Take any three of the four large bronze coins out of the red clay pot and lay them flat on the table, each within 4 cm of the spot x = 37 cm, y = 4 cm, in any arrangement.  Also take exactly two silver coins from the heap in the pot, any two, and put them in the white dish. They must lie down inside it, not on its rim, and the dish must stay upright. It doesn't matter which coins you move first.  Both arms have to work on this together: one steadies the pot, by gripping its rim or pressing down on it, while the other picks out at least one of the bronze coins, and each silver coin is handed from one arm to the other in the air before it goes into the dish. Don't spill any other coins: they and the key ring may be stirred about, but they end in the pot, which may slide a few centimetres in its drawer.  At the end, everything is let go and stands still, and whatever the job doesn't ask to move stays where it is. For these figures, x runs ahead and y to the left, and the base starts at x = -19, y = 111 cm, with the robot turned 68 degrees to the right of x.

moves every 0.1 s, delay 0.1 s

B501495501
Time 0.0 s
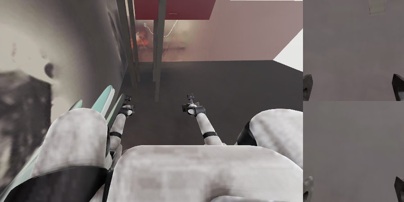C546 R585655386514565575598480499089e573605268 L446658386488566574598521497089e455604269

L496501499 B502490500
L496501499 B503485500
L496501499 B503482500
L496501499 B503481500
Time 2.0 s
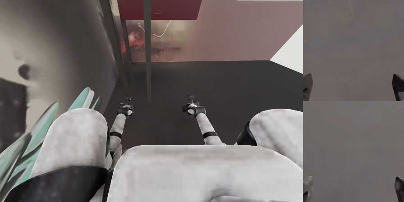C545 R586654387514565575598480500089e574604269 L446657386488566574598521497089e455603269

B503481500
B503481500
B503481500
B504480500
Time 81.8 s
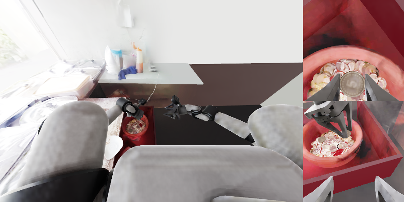C544 R522619346413544522525501597045e612572264 L480636353526590535581500441027e425578272

L492445499500510501500e480464509
L486446501500513500500
L471465503500511501500
L464481506501508501500
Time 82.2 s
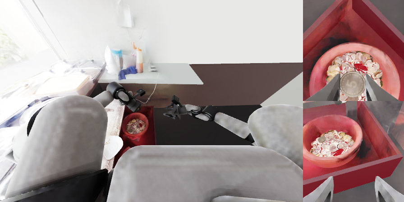C544 R522619346413544522525501597045e612572264 L475616353531590530570499429027e417564274

L460493506500507501500
L473497503500504501500
L471498505501503501500
L469500505500505500500e493472492
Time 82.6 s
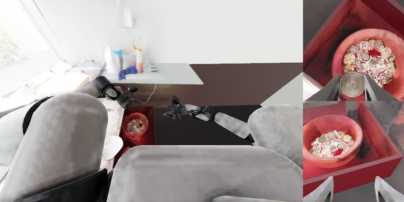C544 R522619346413544522525501597045e612572264 L465614354533590528564500424027e411549270

L457502506500505501500e493470491
L469501504500503502500
L473501502499504501500
L469502504499505499500
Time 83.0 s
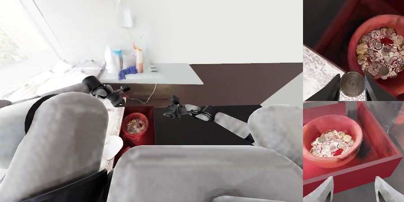C544 R522619346413544522525501597045e612572264 L452614356535590525559499419027e409541267

L458502506500505500500
L469502503500503501500
L473503501499504501500
L468502502500506500500
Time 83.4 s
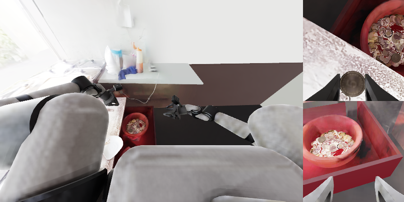C544 R522619346413544522525501597045e612572264 L442614358536590523555500416027e408538266

L458502505500505501500
L470502502499503501500
L474502501499504500500
L470502502499506499500
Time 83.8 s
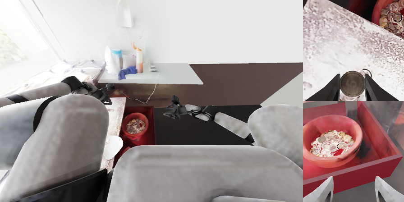C544 R522619346413544522525501597045e612572264 L427613360537590521549500413027e408538266

L459502504500506501500
L473503502500504501500
L478506501499505499500
L471508502499506499500
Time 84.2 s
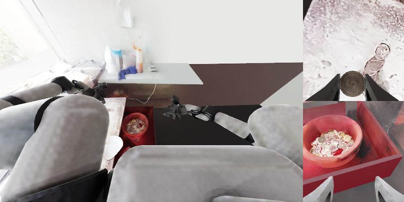C544 R522619346413544522525501597045e612572264 L415613362538591519543501410027e408541267

L463508502499505500500
L478507500499504500500
L492514500499504499500
L497517501500505500500
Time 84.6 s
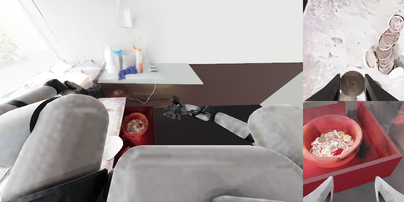C544 R522619346413544522525501597045e612572264 L406617363539591516538500408027e409547269

L497518499499504500500
L498516498499503500500
L497513498
L497510499500502500500
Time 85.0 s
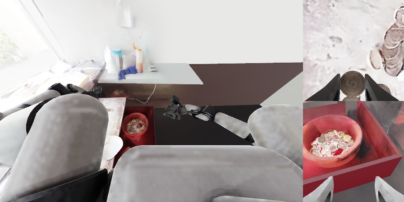C544 R522619346413544522525501597045e612572264 L405622363539591516536501407027e411551271

L497510498499503500500
L499508497
L500507498
L500508499
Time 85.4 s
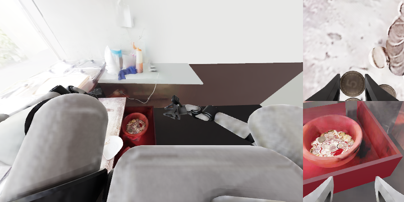C544 R522619346413544522525501597045e612572264 L405625363539591515534500406027e412553272

L499509498
L499506498499501500514
L499503497500501500511
L499502498500501500507
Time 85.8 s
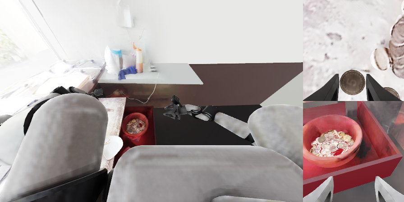C544 R522619346413544522525501597045e612572264 L405626363540591515534500406037e412554272

L500502498
L500502498
L500502498
L500502498
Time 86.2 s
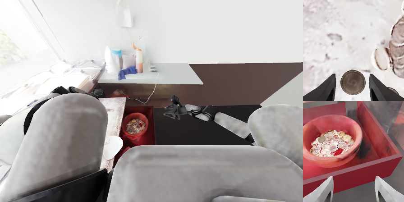C544 R522619346413544522525501597045e612572264 L405626363540591515534501406037e412554272

L500501498
L499501498
hold
hold
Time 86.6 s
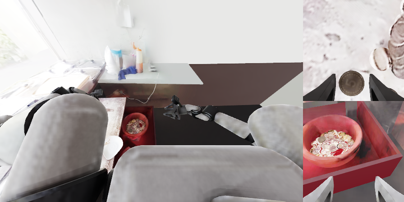C544 R522619346413544522525501597045e612572264 L405626363540591514533500406037e412553272

hold
L500496500
L500492500
L507473498499504504500
L517457497499508508500
L527465496500508508500
L530485494500506507500
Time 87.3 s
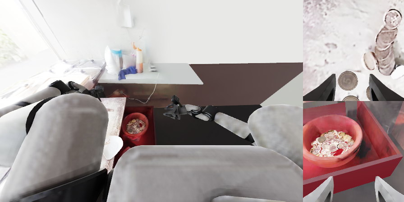C544 R522619346413544522525501597045e612572264 L412613363532594512525504403037e409546269

L534502489498505506500
L525503492498503504500
L522499494499503504500
L524500494500503506500
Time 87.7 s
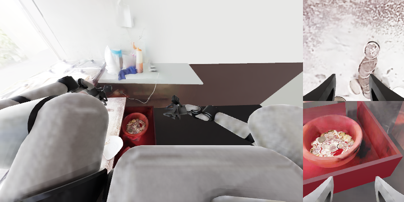C544 R522619346413544522525501597045e612572264 L421614360529595508520503402037e408541267

L538500492500506506500
L525499496500504504500
L523499496500503504494
L527499495500503506494
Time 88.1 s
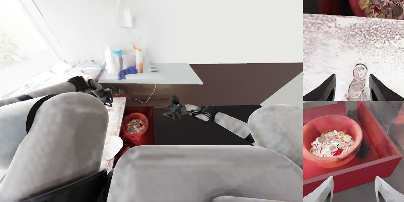C544 R522619346413544522525501597045e612572264 L432614357523597507514503401035e409540267

L540500492500506505500
L527499496500504503500
L525499496500504504500
L530499494500504505500
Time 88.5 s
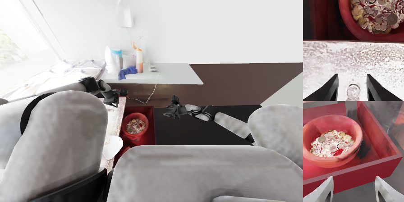C544 R522619346413544522525501597045e612572264 L444615355515599506507504400031e410543269

L543499491499506504500
L528498495500504503500
L526498496500504503500
L530500495500504505500
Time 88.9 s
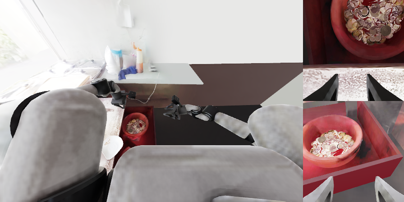C544 R522619346413544522525501597045e612572264 L454615353511599505502504400031e412546272

L542501492499506505500
L530498495500505503500
L521507499501505504500
L518520498500505506500
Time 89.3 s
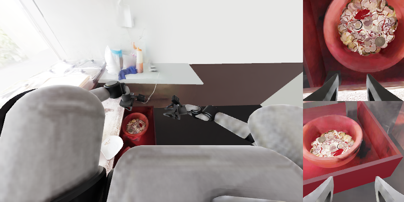C544 R522619346413544522525501597045e612572264 L466618351503600504492505400031e416551277

L526528493498506506500e516512517
L516531496499505505500e513510514
L505529504502505505500
L499532507502504505500
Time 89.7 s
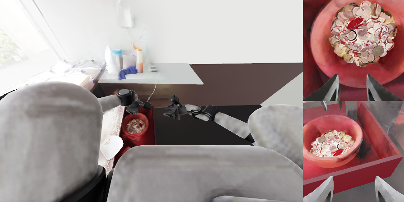C544 R522619346413544522525501597045e612572264 L471631350496600503485502401031e420556281

L501524500500503503500
L505526497
L502530500
L501536499500501501500
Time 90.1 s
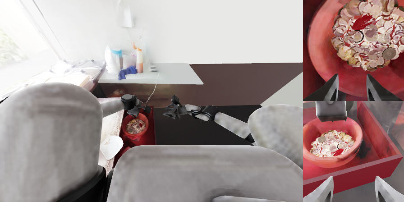C544 R522619346413544522525501597045e612572264 L471640350494600503483502401031e422560282

L502527497
L504520499
L503518501
L502518500
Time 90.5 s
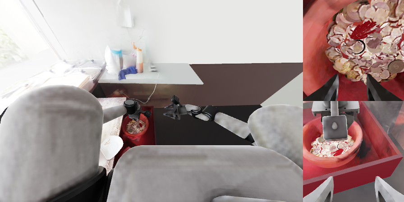C544 R522619346413544522525501597045e612572264 L471650350493600503483501402031e425565282

L502515499
L502511501
L501509501
L501508501
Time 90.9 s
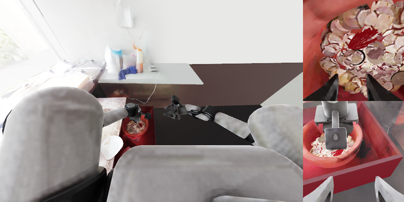C544 R522619346413544522525501597045e612572264 L471655349493600502483500402031e426568282

L502507501
L502507501
L501507502
L500505502
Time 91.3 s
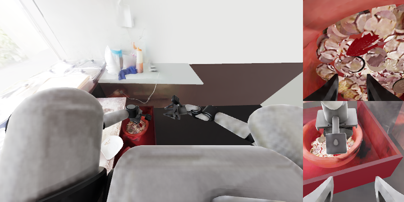C544 R522619346413544522525501597045e612572264 L471659348493600501482500402031e427570282

L500501502
L501498503
L501498503
L501498503
L501498503
L501498502
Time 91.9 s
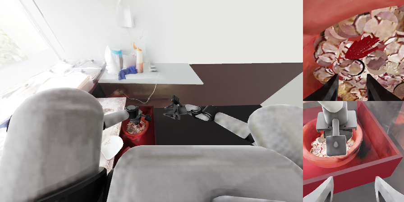C544 R522619346413544522525501597045e612572264 L471659348493600502482501402031e428571282

L500498502
L500499501
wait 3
L501501500
L501502501
L501505501
L499508500
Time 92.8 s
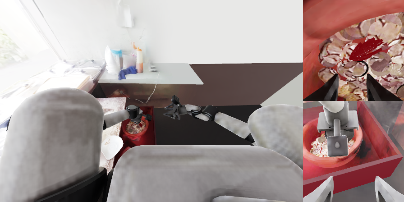C544 R522619346413544522525501597045e612572264 L472660349493600503482501402031e428571282

L499507499
L500505499
L500505500
L499503500
